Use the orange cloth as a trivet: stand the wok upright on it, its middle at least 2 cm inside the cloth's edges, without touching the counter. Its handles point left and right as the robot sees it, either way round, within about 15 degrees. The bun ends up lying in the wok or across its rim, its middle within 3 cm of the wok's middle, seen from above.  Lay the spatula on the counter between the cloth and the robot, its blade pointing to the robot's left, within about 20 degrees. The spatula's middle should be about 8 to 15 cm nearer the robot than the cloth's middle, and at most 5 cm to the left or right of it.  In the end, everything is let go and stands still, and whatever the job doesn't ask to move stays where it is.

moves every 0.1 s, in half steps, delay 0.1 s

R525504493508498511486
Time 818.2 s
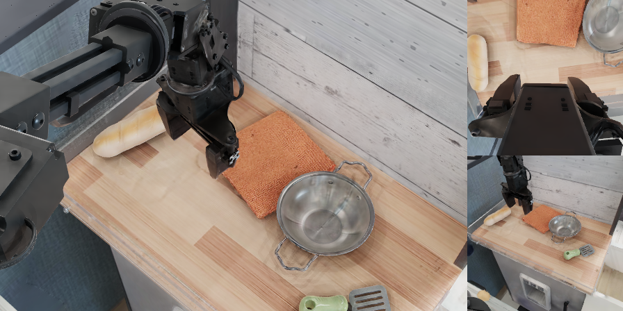C556 R491636341503600499433503574056

R548508484517494521486
R590512469519496521492
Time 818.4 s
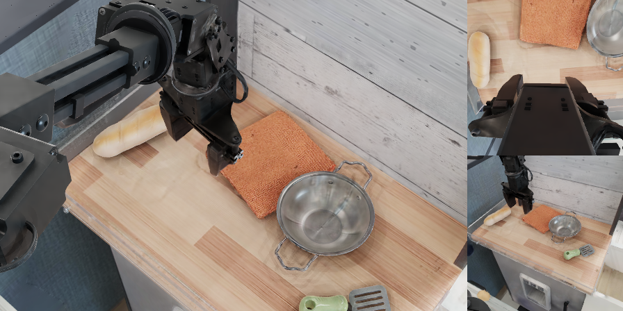C556 R492636341498600504429496570047

R613516456516496517500
R625522451512494518500
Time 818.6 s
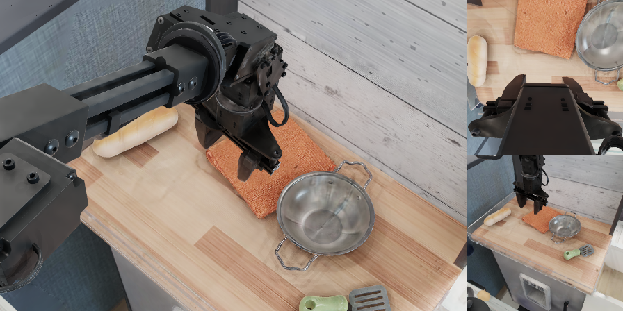C556 R500637338491599510426486565043

R627524451512492518500
R613530452510496520500
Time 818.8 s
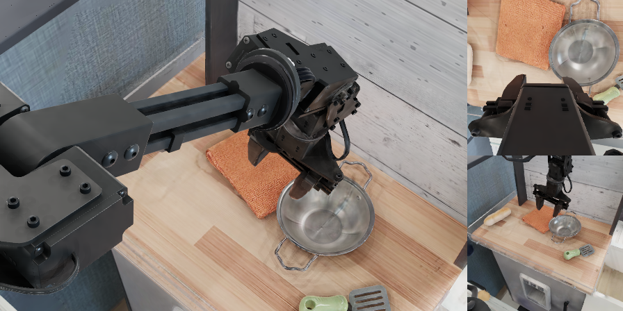C556 R512639335485598516423479560043

R599538455509498523500
R566542466503498516500
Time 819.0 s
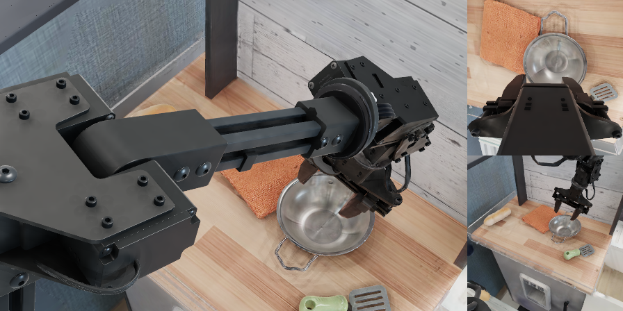C556 R525641330477595520422469555043

R542542475500500508500
R516526487
